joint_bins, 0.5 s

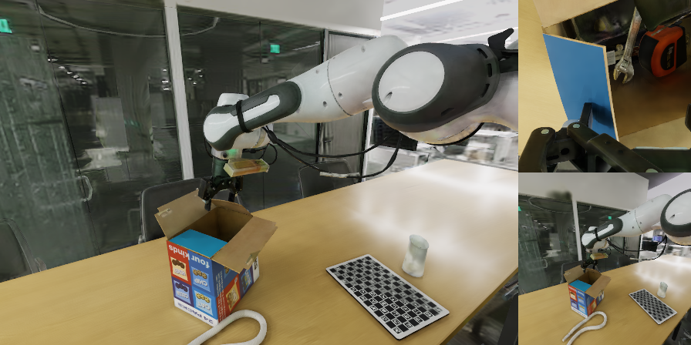R joints 6 55 19 -58 -10 121 -1, 775 263 273, 10 16 -98, -37 92 11, 88. Camera 62 431 608, 88 -38 -30, -40 -91 -3

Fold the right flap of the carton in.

138 133 121 130 124 128 142 255
